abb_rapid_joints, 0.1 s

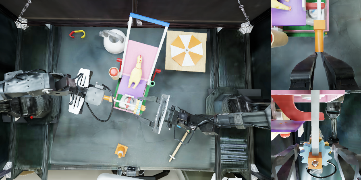R joints 13 -1 51 36 -55 -22, -2 -16 206, 27 96 -2, -96 27 0, 59. L joints 15 -21 28 -15 58 32, 41 142 214, -11 -46 -88, -97 23 0, 5. Camera 11 3 855, 8 -1 -100, 1 -100 2
T_ROB_R: MoveAbsJ [12.9,-1.1,50.7,36.4,-55.4,-22.4], vmax, fine, tool0;
T_ROB_R: g_MoveTo 59.4;
T_ROB_L: MoveAbsJ [14.7,-21.3,27.7,-14.5,58.2,31.9], vmax, fine, tool0;
T_ROB_L: g_MoveTo 4.7;

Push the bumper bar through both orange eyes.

T_ROB_R: MoveAbsJ [13.2,-3.8,49.3,38.4,-52.6,-25.7], vmax, fine, tool0;
T_ROB_R: g_MoveTo 60.4;
T_ROB_L: MoveAbsJ [16.4,-23.7,28.2,-14.9,60.2,32.4], vmax, fine, tool0;
